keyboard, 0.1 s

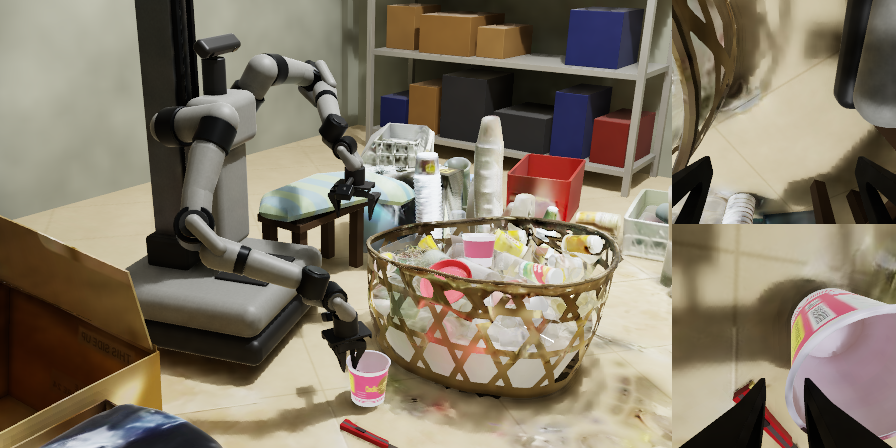R 29 894 1493, 6 100 3, 92 -7 38, 24. L 51 676 1934, -1 100 0, -95 0 33, 89. Camera 996, 0 34 94, 100 0 0

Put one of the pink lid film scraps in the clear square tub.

R> d1 s1 q1
